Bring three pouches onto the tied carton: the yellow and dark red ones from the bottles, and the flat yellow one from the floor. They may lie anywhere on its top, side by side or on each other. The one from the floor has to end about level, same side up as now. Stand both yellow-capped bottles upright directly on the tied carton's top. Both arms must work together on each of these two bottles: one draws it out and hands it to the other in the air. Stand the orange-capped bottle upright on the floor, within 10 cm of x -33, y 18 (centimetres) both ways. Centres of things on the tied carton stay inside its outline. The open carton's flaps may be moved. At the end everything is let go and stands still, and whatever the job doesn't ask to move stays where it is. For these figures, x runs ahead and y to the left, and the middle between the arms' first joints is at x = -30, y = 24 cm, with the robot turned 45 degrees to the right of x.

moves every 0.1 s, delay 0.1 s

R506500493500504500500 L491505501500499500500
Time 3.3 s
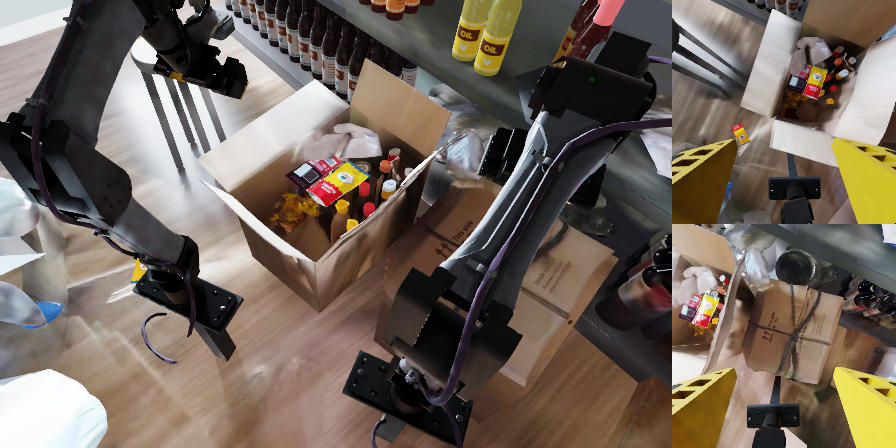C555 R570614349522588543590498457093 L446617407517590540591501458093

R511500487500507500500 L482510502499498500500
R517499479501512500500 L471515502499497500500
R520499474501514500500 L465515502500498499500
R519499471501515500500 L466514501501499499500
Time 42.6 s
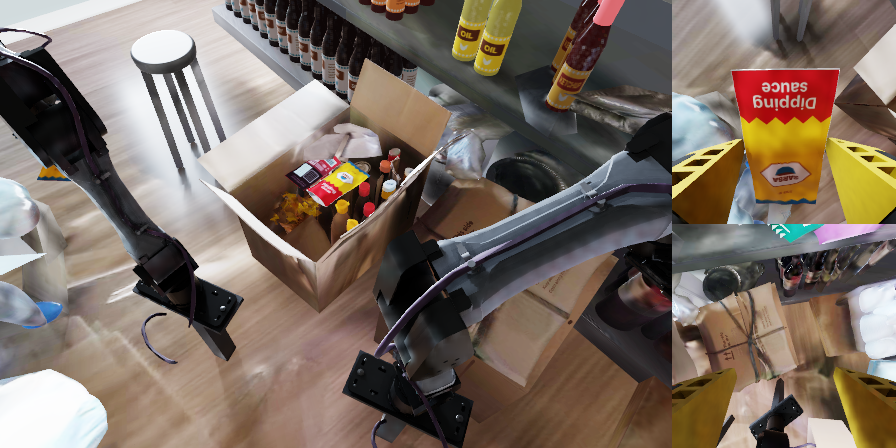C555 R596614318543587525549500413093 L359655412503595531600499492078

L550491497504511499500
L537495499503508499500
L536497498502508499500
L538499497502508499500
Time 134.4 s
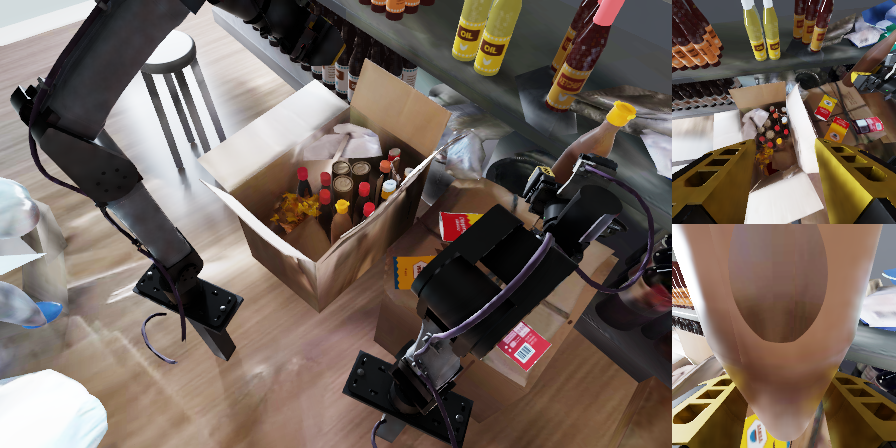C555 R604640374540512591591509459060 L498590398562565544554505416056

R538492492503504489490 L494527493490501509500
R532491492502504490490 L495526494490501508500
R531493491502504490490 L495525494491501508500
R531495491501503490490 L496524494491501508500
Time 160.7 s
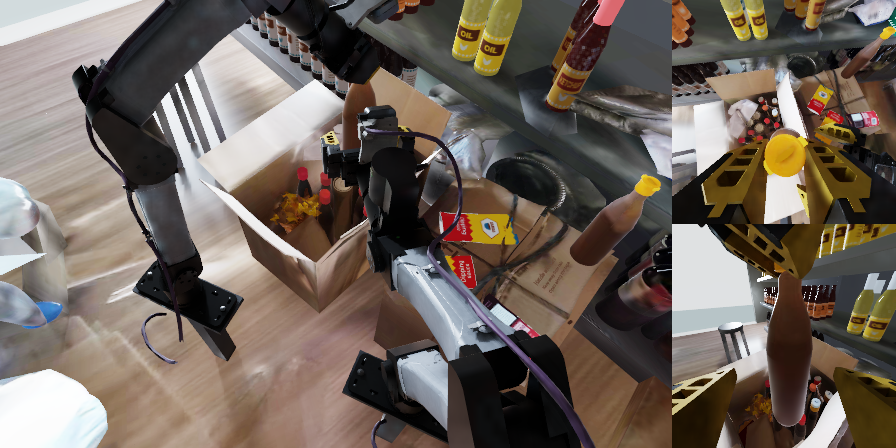C555 R511620381483500599599500517093 L512600395554576536554502416029

R503531498488502497500 L500493500501500497490
R503531498488502497500 L500493500501500497490
R503531498488502497500 L500493500501500497490
R502531498488502497500 L500493500501500497490
R502531498488502497500 L500493500502500497490
R504539507486502497500 L500493500
R505546516483503496500 L499494500
R504543515484502496500 L499494500
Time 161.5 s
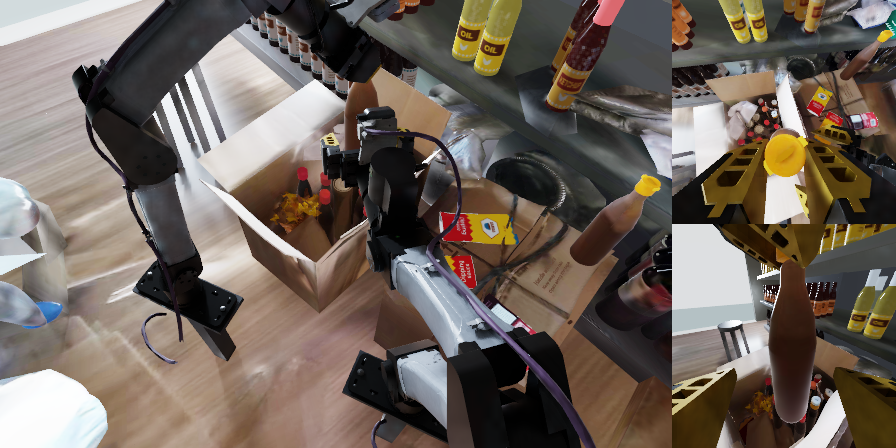C555 R511623383484504599599500516093 L513599395555575536553502415029

R504531515488502497500 L498495500
R502519514492501498500 L498495500
R502517516492501499500 L498495500
R501517512493500499500 L498495500
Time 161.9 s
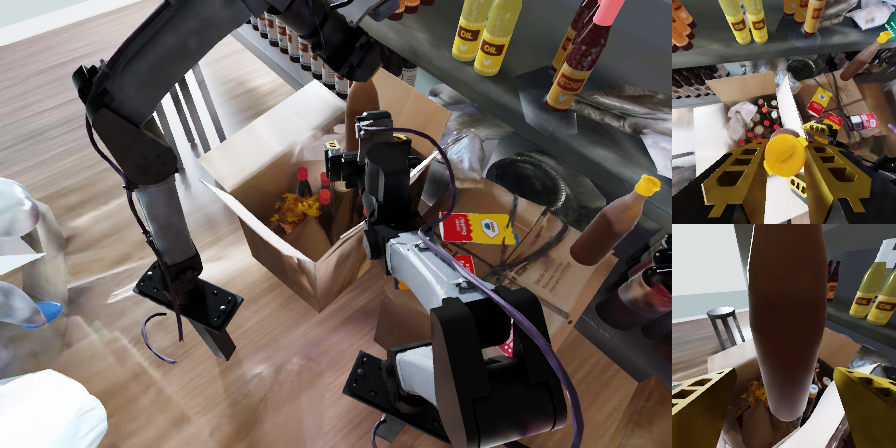C555 R512631388486513598599499514093 L513599395555575536553502415029

R500513510494500499500 L498495500
R499510509495500499500 L498495500
R499508509495500499500 L498496499
R499509508495500499500 L498496499
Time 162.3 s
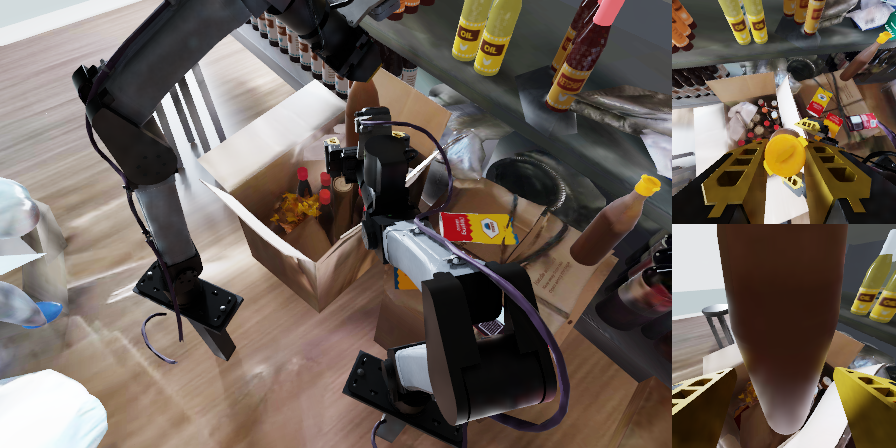C555 R512633392487515598599499513093 L513599395556575536553502415029

R499510508495500499500 L498497499
R499511509495500499500
R500511507495500499500
R500510504495500499460 L499502500
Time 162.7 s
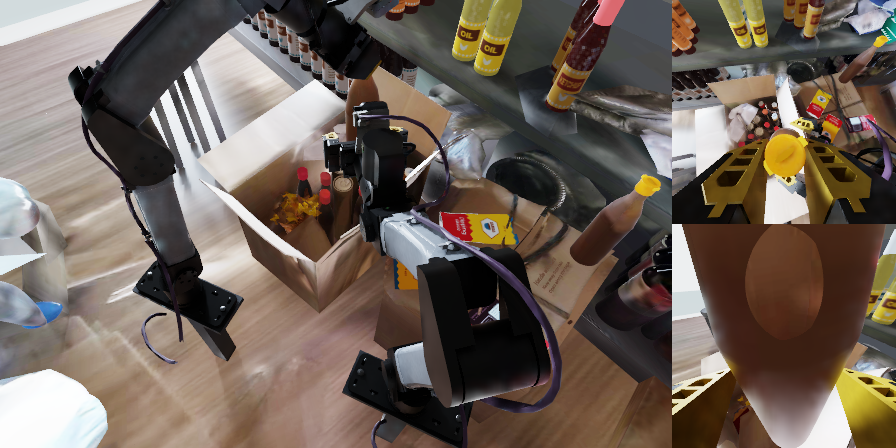C555 R511633395487515598599499513093 L513597395557574537553502415029

R501510501495500499460 L499502500
R500511500495499499460 L499503500
R499511500495499499460 L499503499
R499511500495499499460 L499503499
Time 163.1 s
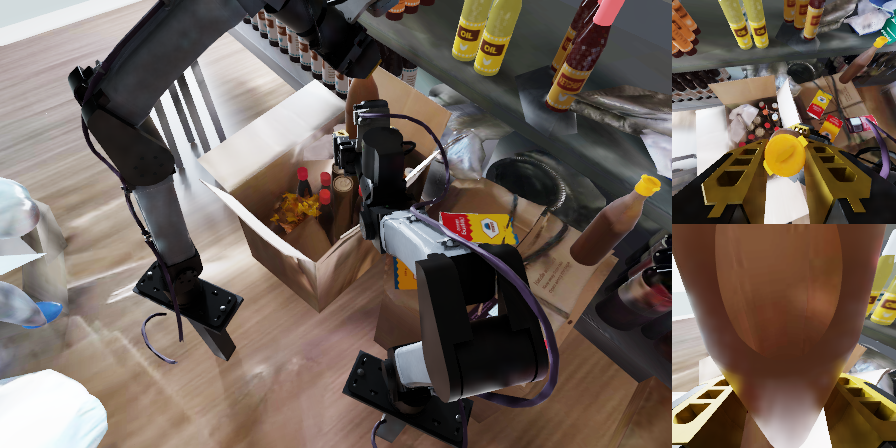C555 R512633396488515598599499513060 L513597395557573538553502415029

R499511500495499499460 L499503499
R499511500495499499490 L499503499
R499511500495499499490 L499503499
R499510500495499499490 L499503499
R499510499495499499490 L499502499
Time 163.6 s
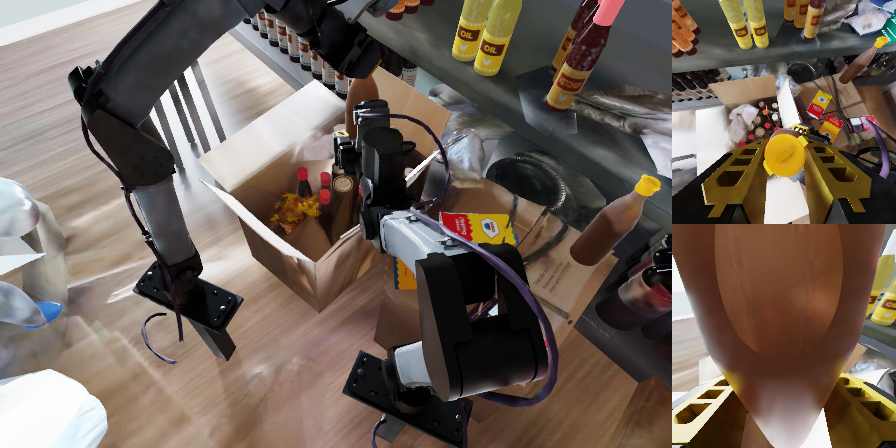C555 R512633396487515598599499513060 L513597396557573538553502416029

R499509499495499500490 L499502499
R500509499495499500490 L499502499
R500509499495499500490 L499501499
R499509499495500500490 L499501498
R499509499496500500490 L499501498
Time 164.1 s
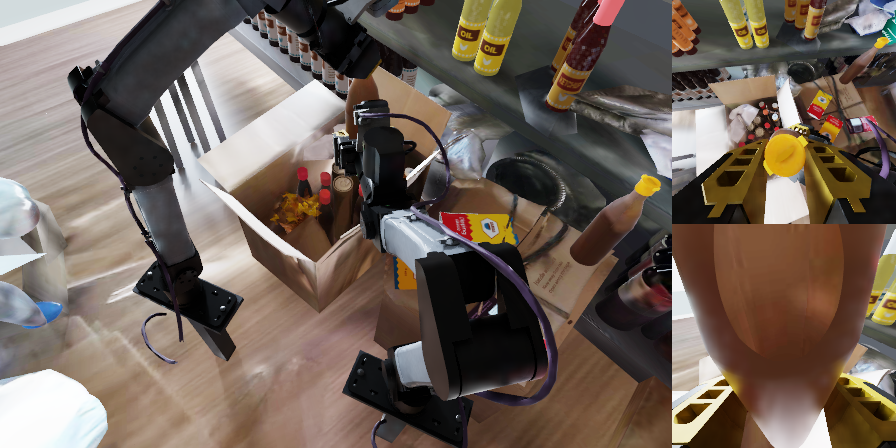C555 R512633396487515598599498513059 L513597396557573538554502416029

R499509499495500500490 L499502498
R499509499495500500490 L499501498
R499509499495500500490 L499502498
R499509499495500500490 L499502498
R499509499495500500490 L499502498
R499509499496500500490 L499502498
R499509498496500500490 L500502498
R500509498496500500490 L500502498
R500509498496500500490 L500502498
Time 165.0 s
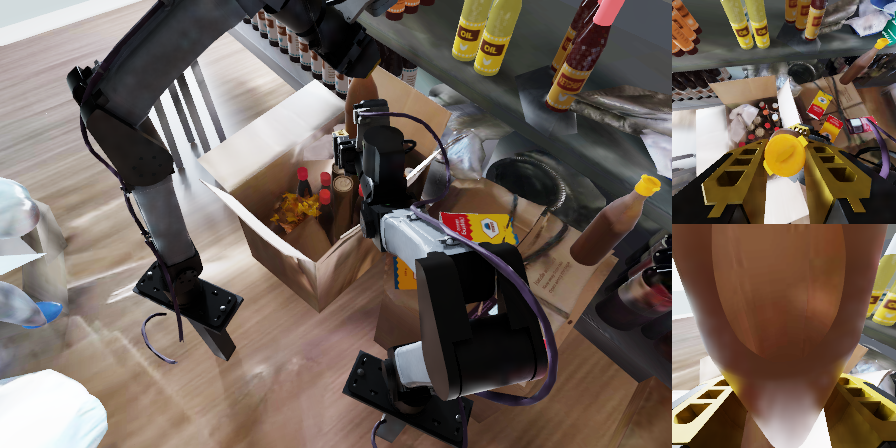C555 R512633396487516598599498514059 L513597396557573538554502416029

R500509498496500500490 L500502498499501502528
R500509498496500500490 L500502498499501502528
R500509498496500500490 L500502498499501502524
R500489501505500501490 L497510498497500504500
R499467504514500502490 L496518499495500507500
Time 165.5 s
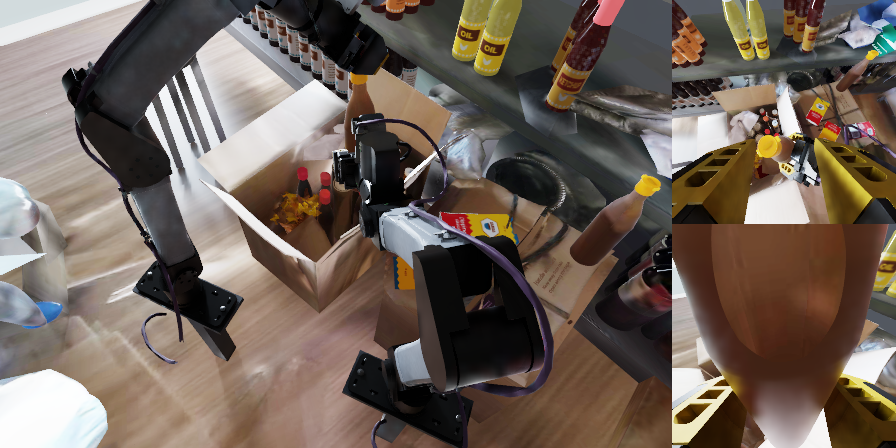C555 R512645394487534593599498514059 L513593396561568540554502416055

R499458506518500503490 L497521499495500508500
R499457507518500503490 L497521499495500508500
R499446507526500505490 L487511494495500508500
R499436507534499506490 L478500489495500508500
R510428499534502506490 L467497491495500508500
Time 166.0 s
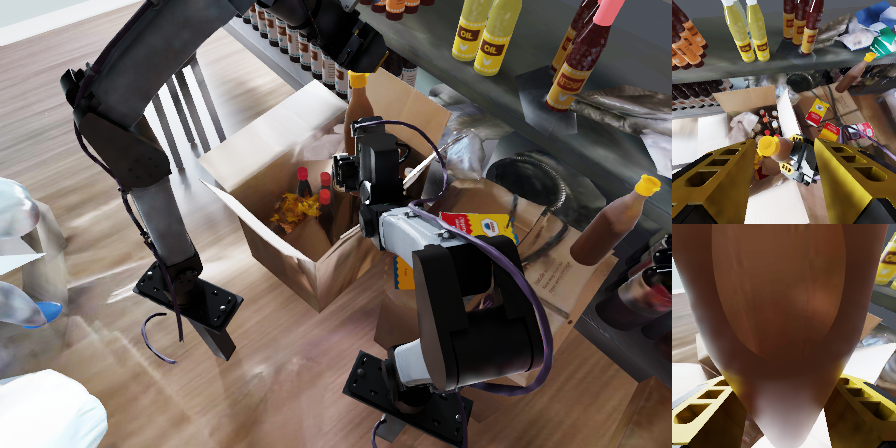C555 R512646394487534593599498515059 L513591395562567540553502415055

R521423491531504505490 L460503496494499510500
R520426491528504504490 L468521499491499513500
R514428493527503504490 L478528499490499514500
R511433492525503503490 L481527497490501513500
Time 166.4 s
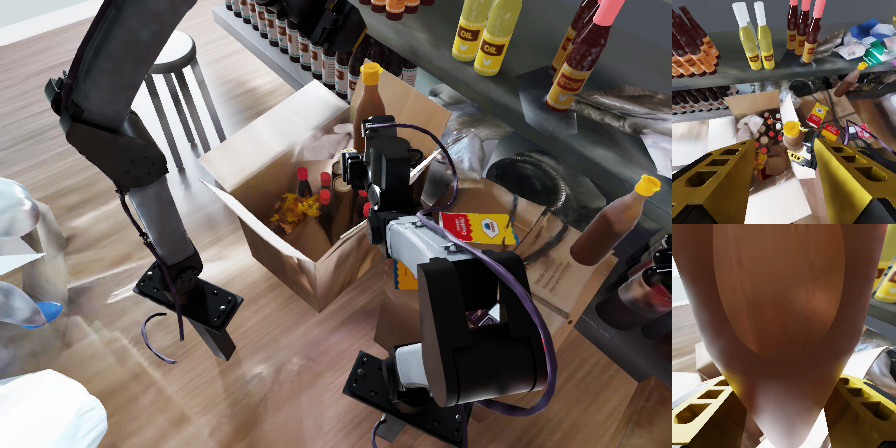C555 R516641392488526596599500512059 L505582394564564543554502416055

R522441487522505502490 L479526501491501512500
R536441481522508502490 L477526507492500511500
R545442478522510501490 L478528507492500511500
R534447482521508500490 L482528503491500511500
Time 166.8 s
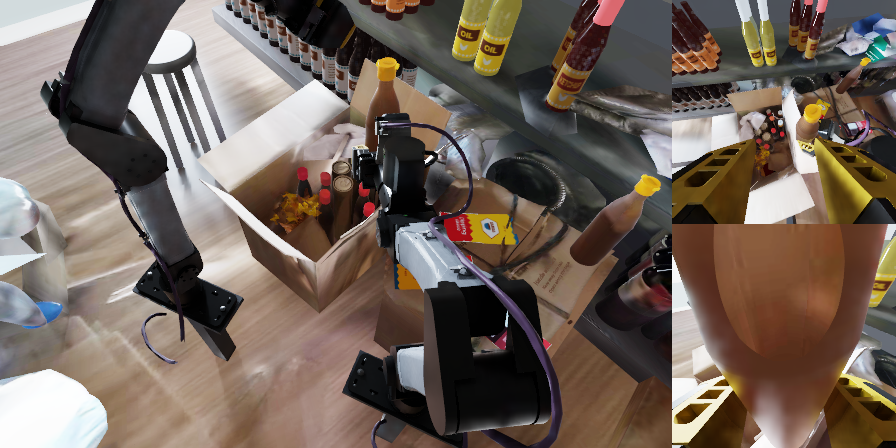C555 R523636389493523597600500507059 L501582396563565542554503416055

R530454483520507499490 L488528499491501511500
R530458482519506499490 L492530498490501511500
R537460479518507498490 L493529498490500510500
R531456483519506497490 L493529499490500510500
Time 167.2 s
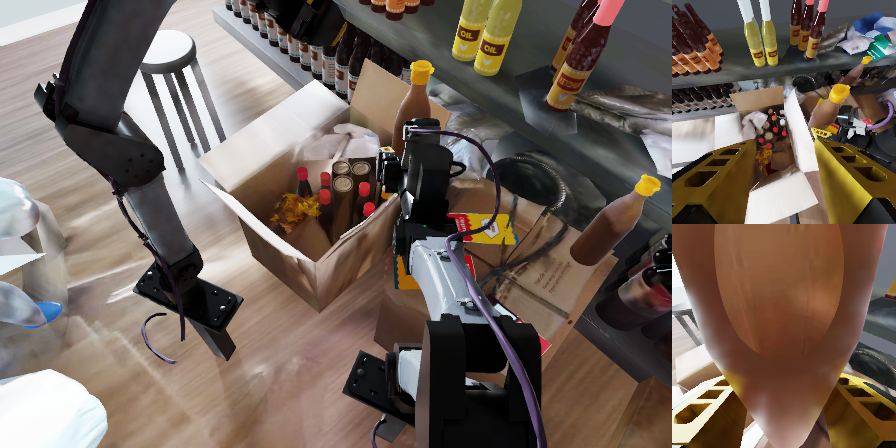C555 R534635385503522597600502497059 L499582397563565542553504415055

R530454483520505496490 L493529499490499510500
R528456483520504496490 L493529499490499511500
R534459480519504495490 L493529499490499511500
R527459484519504494490 L493529499490499510500
